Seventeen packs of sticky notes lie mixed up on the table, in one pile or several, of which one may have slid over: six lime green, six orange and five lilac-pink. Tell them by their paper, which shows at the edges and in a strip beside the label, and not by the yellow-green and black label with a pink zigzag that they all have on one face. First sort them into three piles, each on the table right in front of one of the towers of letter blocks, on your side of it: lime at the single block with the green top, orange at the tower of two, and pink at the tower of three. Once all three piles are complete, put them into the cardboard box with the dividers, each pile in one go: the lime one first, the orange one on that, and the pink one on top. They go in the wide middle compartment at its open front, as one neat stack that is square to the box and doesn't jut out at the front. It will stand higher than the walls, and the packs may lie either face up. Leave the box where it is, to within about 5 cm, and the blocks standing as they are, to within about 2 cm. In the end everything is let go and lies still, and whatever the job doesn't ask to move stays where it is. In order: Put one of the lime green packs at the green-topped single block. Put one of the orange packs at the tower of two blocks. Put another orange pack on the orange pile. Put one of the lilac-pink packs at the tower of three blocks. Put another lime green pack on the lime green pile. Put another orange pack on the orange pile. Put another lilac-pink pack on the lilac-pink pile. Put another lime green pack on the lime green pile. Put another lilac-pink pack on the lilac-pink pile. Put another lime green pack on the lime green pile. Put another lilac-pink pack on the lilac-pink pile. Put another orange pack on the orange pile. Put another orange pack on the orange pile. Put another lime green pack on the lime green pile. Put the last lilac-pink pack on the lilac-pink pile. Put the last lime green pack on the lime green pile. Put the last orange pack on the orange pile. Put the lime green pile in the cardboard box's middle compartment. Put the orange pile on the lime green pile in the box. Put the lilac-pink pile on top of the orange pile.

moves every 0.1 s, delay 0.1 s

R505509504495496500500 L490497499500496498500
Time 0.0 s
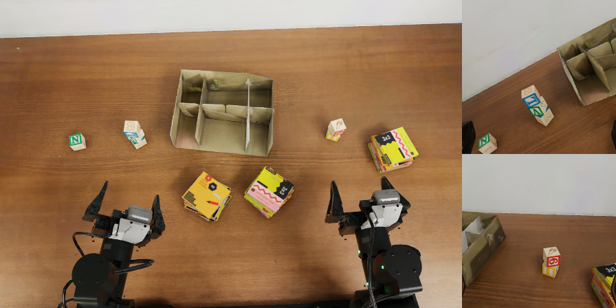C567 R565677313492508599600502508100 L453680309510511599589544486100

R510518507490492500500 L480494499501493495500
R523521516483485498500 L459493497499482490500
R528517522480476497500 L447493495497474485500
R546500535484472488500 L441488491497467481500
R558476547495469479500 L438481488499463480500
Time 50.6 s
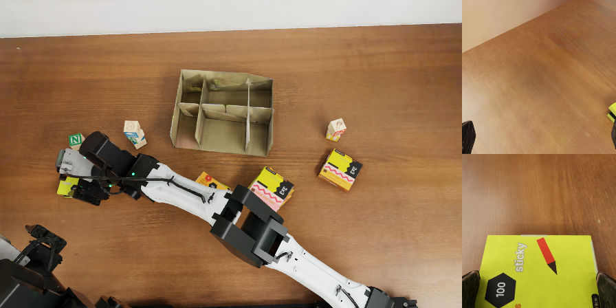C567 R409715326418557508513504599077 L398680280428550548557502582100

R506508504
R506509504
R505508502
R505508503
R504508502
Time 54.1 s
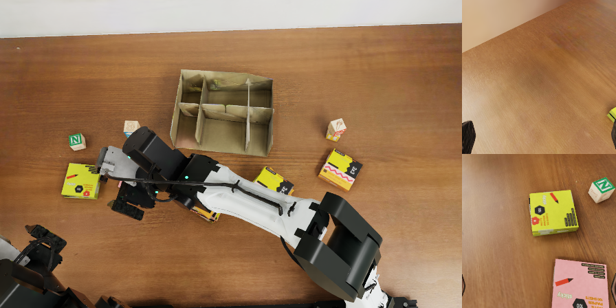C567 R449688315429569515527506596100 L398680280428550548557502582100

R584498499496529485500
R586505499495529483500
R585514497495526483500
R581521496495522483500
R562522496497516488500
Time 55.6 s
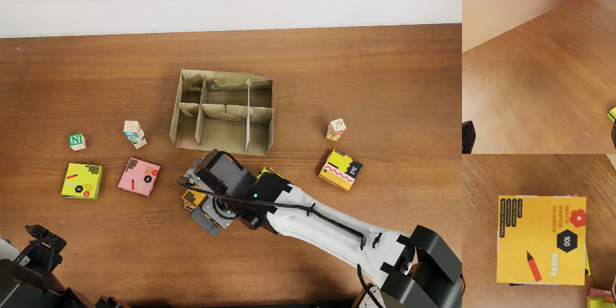C567 R492698311464589527563501578100 L398680280428550548557502582100

R502502499
hold
hold
hold
R497506501
R494512503499499499500
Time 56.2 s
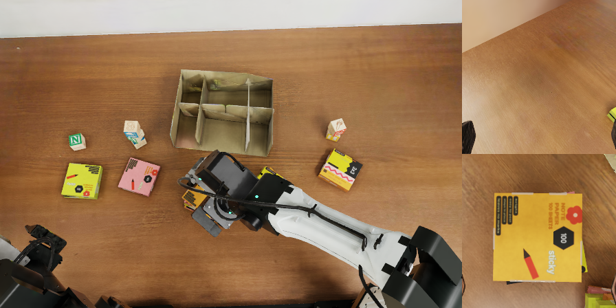C567 R493699311465589528563501577100 L398680280428550548557502582100

R490521505
R487529507497499497500
R486531507497499497500
R485524507
R486513507500499500500
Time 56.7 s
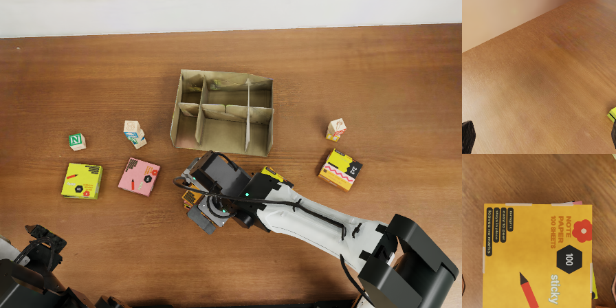C567 R490706313466590527563501577100 L398680280428550548557502582100

R488507506
R490503505
R492504504
R492504504
R492504504
R492504504
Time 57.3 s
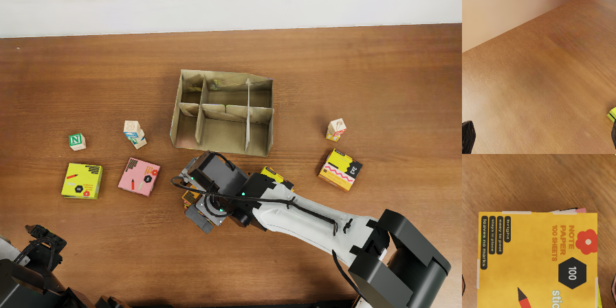C567 R488707314465589528563501577100 L398680280428550548557502582100

R494503503
R496501502
R497500501
hold
hold
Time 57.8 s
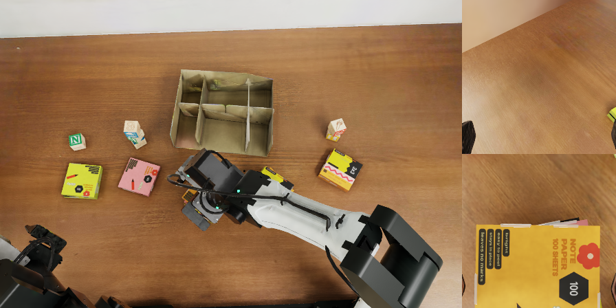C567 R487708315465590528563501577100 L398680280428550548557502582100

hold
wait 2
R500500499500500500468 L505502508498503499500
R500500499500500500468 L509505516497507498500
R496484502501500502486 L518509531494517496500
R493467506503500505492 L523511540491524495500
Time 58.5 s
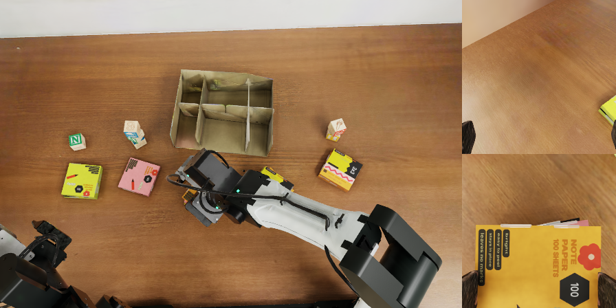C567 R487708315465590527563501577077 L402682285435554553565503576100

R507445507505499506492 L531508546490531495500
R523429507506498507492 L535502548491536497500
R551436504506497506490 L542498545492539497500
R568450506505496505490 L548499542493541497500
R581481503502493501490 L553502534493538496500
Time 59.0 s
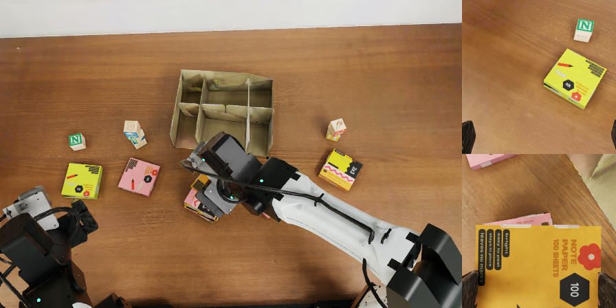C567 R496690318463587531564500576077 L414688300464568564589505545100

R584508499498491497490 L556506526492535495500
R580519501497489497490 L547504519495524497500
R577519504497487498490 L536500515498515498500
R574514508499486500490 L519495509501507499500
R572512510501486502490 L506493506
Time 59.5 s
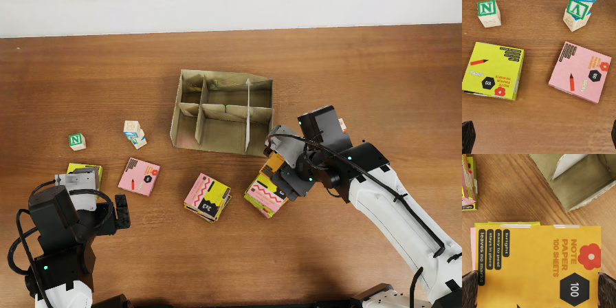C567 R533691325467590530566499575077 L433693308493576564600502508100

R568521510500486502490 L500493505
R565530510498486502490 L500493505
R550542507498488503490 L500493505
R537548507499490504490 L500493504
R517542505502492504490 L500493504
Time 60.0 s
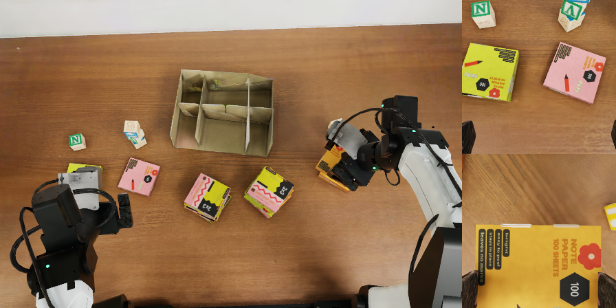C567 R564703332467591524562502578077 L434693308494576564600501508100

R506538498501494504490 L499494503
R497522492500495505490 L500496502
R495512489498497505490
R495506488498498505490
R495505489498498505490
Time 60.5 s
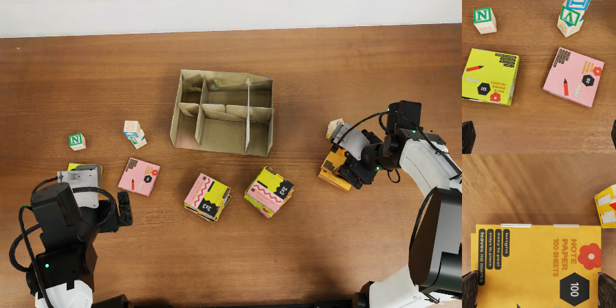C567 R569713336465590526558499582077 L434691309494575565600502508100

R495505488498499504490
R496505488498499504490
R496504491498499503490
R498500496
R498500498
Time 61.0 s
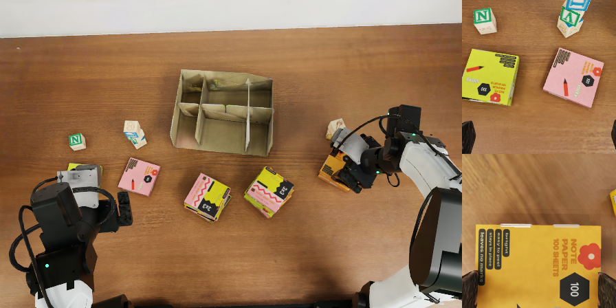C567 R568715334462590524557502582077 L434691309494575566600502508100

R499500498
R500500498
hold
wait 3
R500500500500500500514 L508501501499501501500
R500500500501500500510 L515502501498502501500
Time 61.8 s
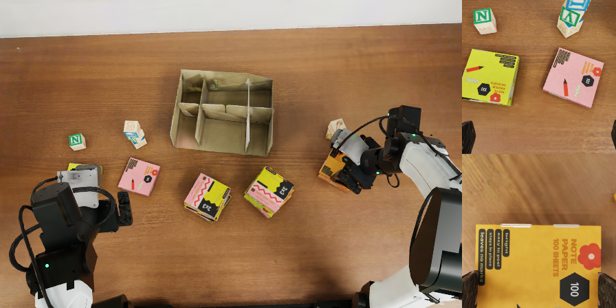C567 R567715333461589523557503582081 L435691309494575565600502507100

R501485505504500499519 L532504502496507501500
R502470511507500499512 L544506502493511501500
R506453511508503498507 L557508501490517502500
R511439515510506498500 L562510501488520503500
R516443509507508499500 L564512500488521503500
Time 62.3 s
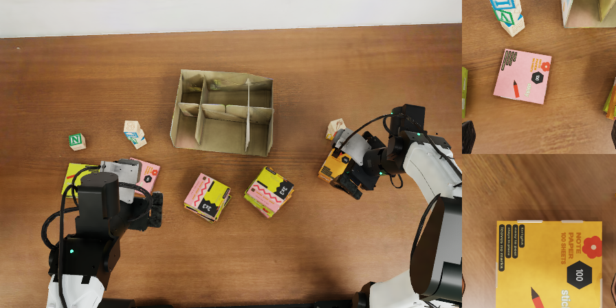C567 R568706331462589524558503582100 L458693311509581558598503481100

R519453502503510499500 L564513499487521503500
R517468498500508500500 L558515497489518503500
R514475500501505500500 L553518495490516503500
R510480506503502499500 L536520495493510503500
R505483509505501498500 L523519499497504501500
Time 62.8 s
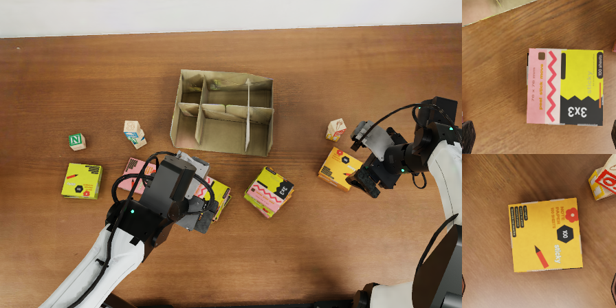C567 R573697328463590523565508576100 L482698310520589541589502454100

R503485510506500498500 L509512500
R502486509505500498500 L501509498
R502486509505500498500 L496508497498499502500
R502486509506500498500 L496508497498499502500
R502488508505500498500 L496507496498500502500
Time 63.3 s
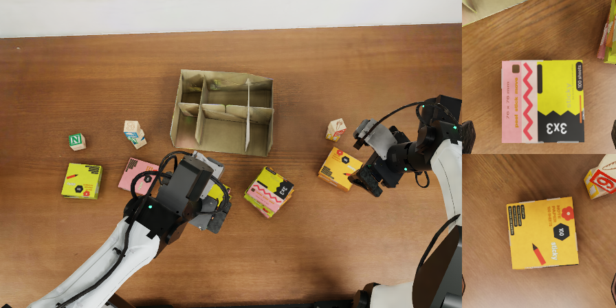C567 R574696329463590524565506575100 L487700311521589541588501452100

R501493505503500499500 L496507497
R501497504 L497506497
L497506497
L497505497
L497505497
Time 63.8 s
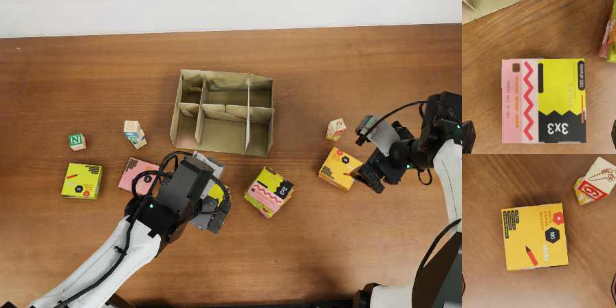C567 R574693330464589527565503576100 L486701310520589540588502452100

L497504497
L498504497
L499503498
L499502498
hold
hold
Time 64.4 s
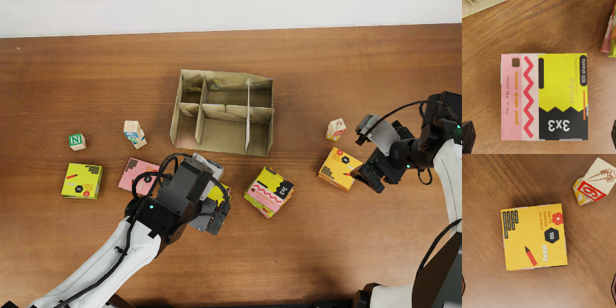C567 R574693330464589528565503576100 L486702310520590539588502452100

hold
L501510502498500501500
L502521504497500502500
L505525508497500502500
L507522511499500501500
L508510512502500499500
L506503509503500498500
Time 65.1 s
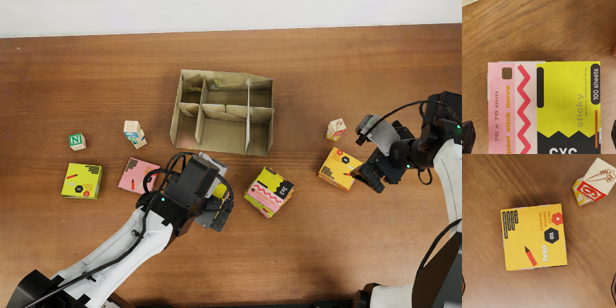C567 R574693330464589528565503576100 L488710313518591538588502452100

L503499505
L502500503
hold
hold
L501500501500501500468
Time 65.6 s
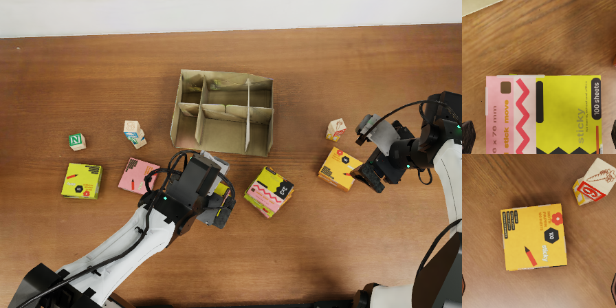C567 R574693330464589528565503576100 L489710314519590539588502452100

L501500501500501500468
L504483505503500498485
L507466510506500496491
L490461514505500497491
L474457521506499497491
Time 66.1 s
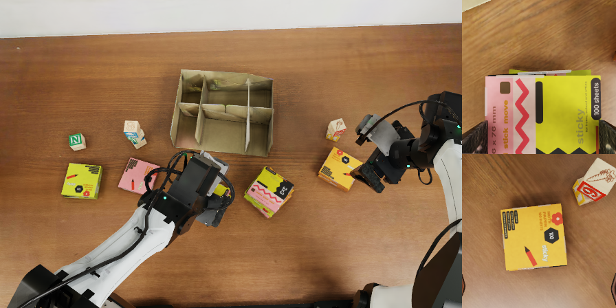C567 R574693330464589528565503576100 L488709313518591538588502452077

L454472524504498498490
L444488523501499499490
L439500523500499498490
L439505525501500498490
L447516524501501498490
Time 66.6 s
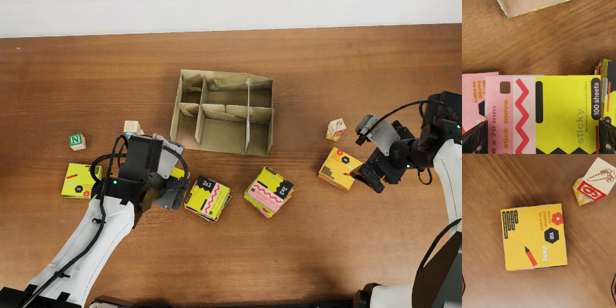C567 R574693330464589528565503576100 L460707322512592538594503465077

L454523522502501498490
L471522518504503497490
L484520513504503497490
L498512505502504497490
L503505500500504497490
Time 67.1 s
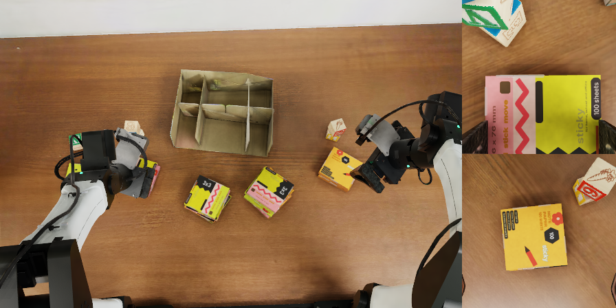C567 R574693330464589528565503576100 L445716329510590542595504468077

L504499500501503497490
L503497501501502497490
L503497501
L503497501
L503498501
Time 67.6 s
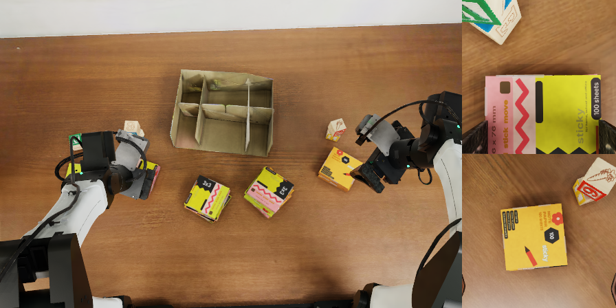C567 R574693330464589528565503576100 L446717329512590541594503466077

L501498501
L501498501
L500498501
hold
L500498501
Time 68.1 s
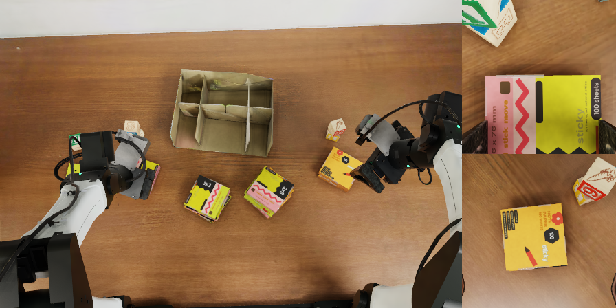C567 R574693330464589528565503576100 L446717329514590541594501465077

L500498501
L500499501
L500499501
L499499501
L500499501
hold
L499499501
L499499501
L500499501
L499499501
L500499501
hold
L499499501
L500499501501500501514
L500499501501500501510
L499482507504500501519
L498465513508500501512
L509447509510500501507
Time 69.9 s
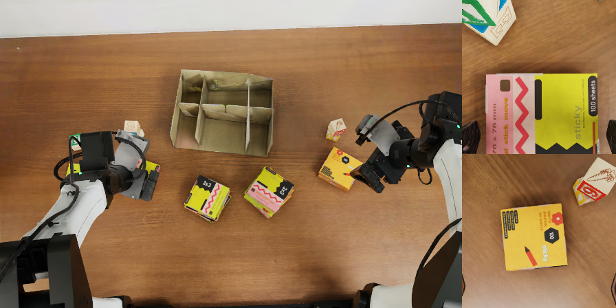C567 R574693330464589528565503576100 L446714329514590541594501465099

L522438504510501501500
L541457484504501500500
L552478472499501499500
L558498464495500500500
L558511461493498500500
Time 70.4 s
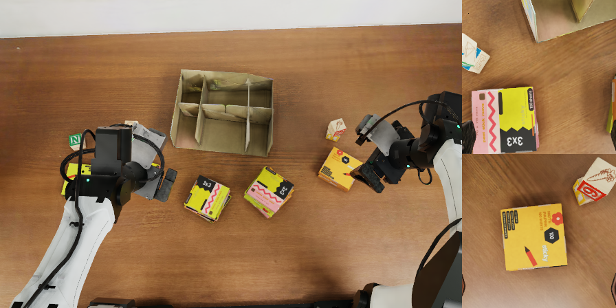C567 R574693330464589528565503576100 L462697325518587547591504458100

L554519462493497501500
L548521465494497502500
L531522475496495502500
L518523484498495502500
L504521491497494503500
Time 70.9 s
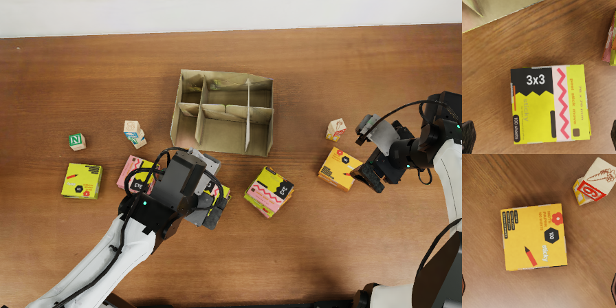C567 R574693330464589528565503576100 L486700312522588542588501452100

L497519492497495504500
L495514495497496503500
L495513495498497503500
L496512495498498503500
L496513495498499503500
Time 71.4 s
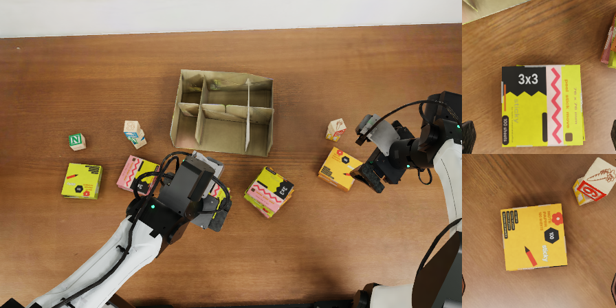C567 R575693330464589528565503576100 L487702311520589542589501455100

L496510496498499503500
L497506497
L499502499
L500502499
hold
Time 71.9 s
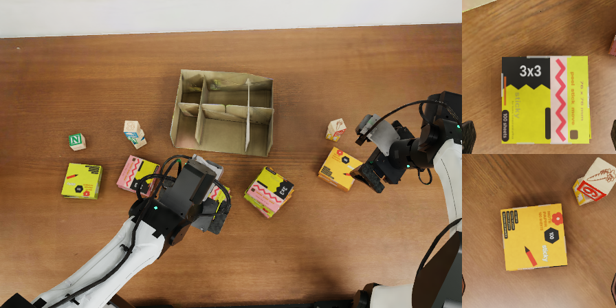C567 R575693330464589528565503576100 L486705310517590541590502456100

hold
hold
hold
L500510502498500501500
L500520505497500502500
L502524507497500501500
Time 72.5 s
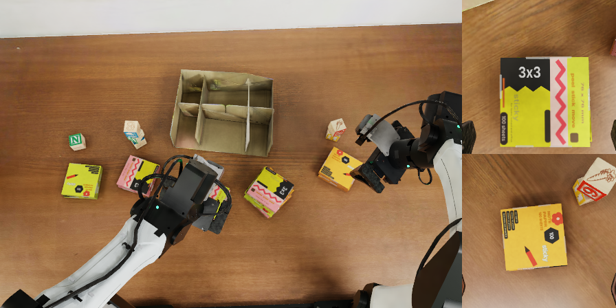C567 R575693330464589528565503576100 L486707311517590540590503456100

L504521510
L505510510501500499500
L504503508502500498500
L502498506
L500499502
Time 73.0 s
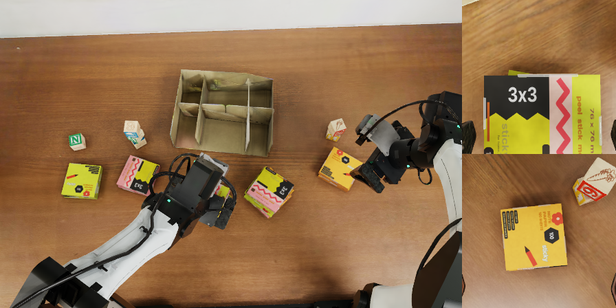C567 R575693330464589528565503576100 L489713314517590540590503456100

hold
hold
hold
hold
hold
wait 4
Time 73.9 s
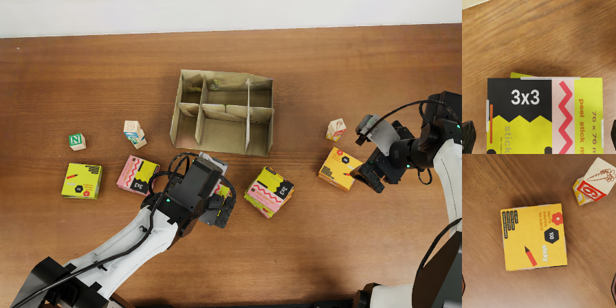C567 R575693330464589528565503576100 L488713315517590541590503457100

hold
L500500500500501500468
L500501500500501500468
L503483505503500498485
L506466510506500496492
L489457511506499497492
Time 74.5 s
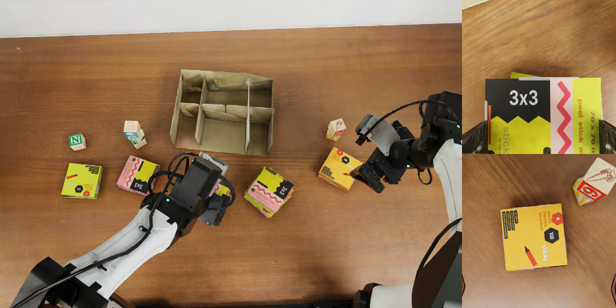C567 R575693330464589528565503576100 L487712313516591539590503456077

L475449517508498496492
L453464517506496498490
L440482514502496500490
L432495513500495500490
L430500512500496500490
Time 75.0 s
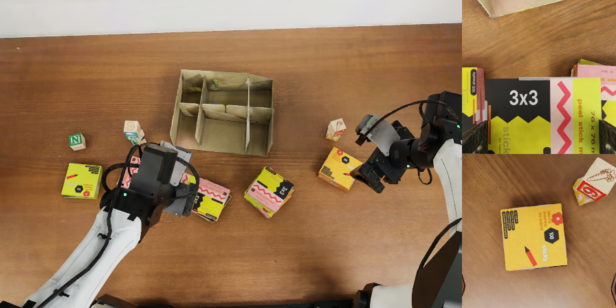C567 R575693330464589528565503576100 L468704318512590542594503467077

L431501512501496499490
L431502512501496500490
L431502515502496500490
L429497522504496500490
L431497526506496500490
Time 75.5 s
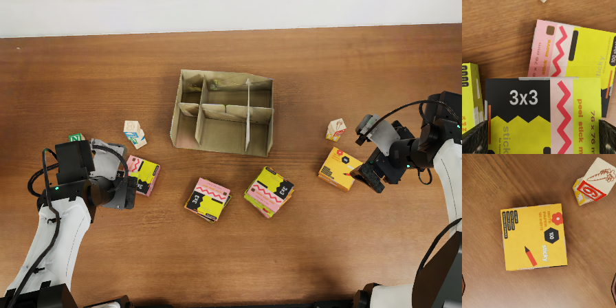C567 R575693330464589528565503576100 L431709320504592539599501486077

L435501525506497500490
L456508518505499500490
L473511516505501501490
L489503514505503501490
L496497511504503500490
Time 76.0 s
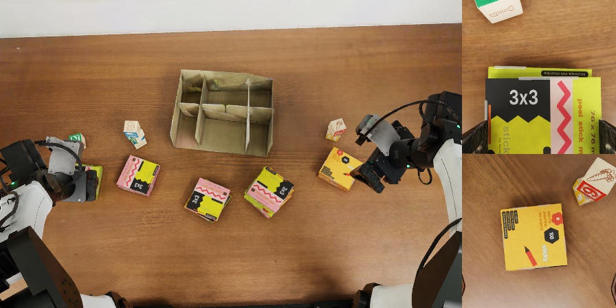C567 R575693330464589528565503576100 L413715325501591542600502492077

L498495508502502500490
L498495508
L498495508
L498495508
L498495507
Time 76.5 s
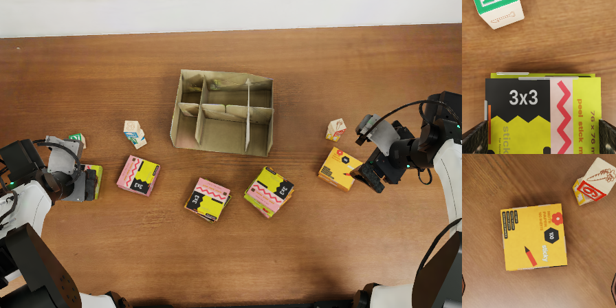C567 R575693330464589528565503576100 L413715326502590543600502491077

L499495505
L499496504
L500497503
L500498502
L501499500
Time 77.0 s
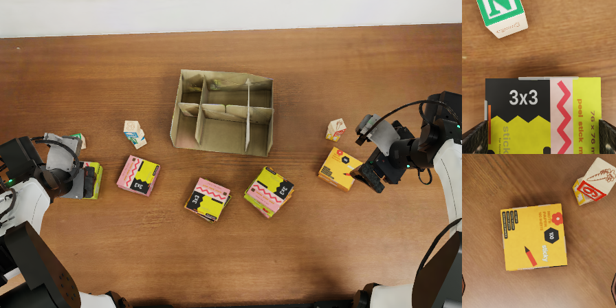C567 R575693330464589528565503576100 L412714327502590544600503490077

hold
hold
L501500500500500500514
L501500499500500499510
L497483504503500501520
L494467509506500503512
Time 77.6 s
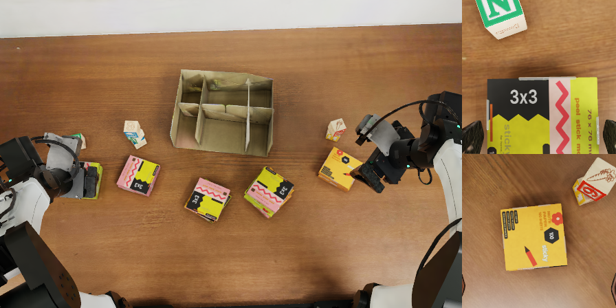C567 R575693330464589528565503576100 L412714327503590543600502490091

L511453507508501504507
L531446502508502504500
L557461494504505502500
L570481488500505500500
L576500482496505499500
